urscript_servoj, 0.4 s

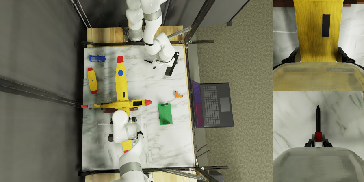R joints 33 -8 -22 -9 40 333, -134 -288 40, 18 -9 -98, -41 -91 1, 16. L joints 13 -2 -48 -1 55 190, 90 138 129, -1 9 -100, -100 -6 1, 76. Camera 16 134 1284, -1 -17 -98, -100 3 0
servoj([0.5845, -0.1376, -0.3854, -0.1601, 0.7066, 5.8115]) # right
rq_move(210) # right
servoj([0.2325, -0.0359, -0.8299, -0.0115, 0.9569, 3.3177]) # left
rq_move(37) # left

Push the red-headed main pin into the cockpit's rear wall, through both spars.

servoj([0.5814, -0.1446, -0.4024, -0.1583, 0.7193, 5.8036]) # right
rq_move(255) # right
rq_move(155) # left
